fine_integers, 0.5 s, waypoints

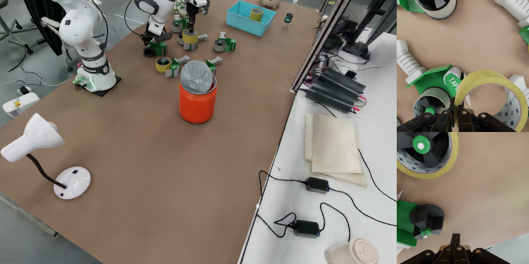R 98 -230 130, -49 0 -87, -27 -95 15, 0. L 263 32 138, 0 0 -100, 32 -95 0, 8. Camera 850 -1141 863, -22 54 -81, 89 45 6
9842,-22980,13040,29256,-4722,-7656,0,26256,3232,13806,-30969,-5170,72,754

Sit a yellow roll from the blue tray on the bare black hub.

9889,-23075,12934,29268,-4715,-7629,3,9803,-8358,12386,-30541,-7477,-57,21
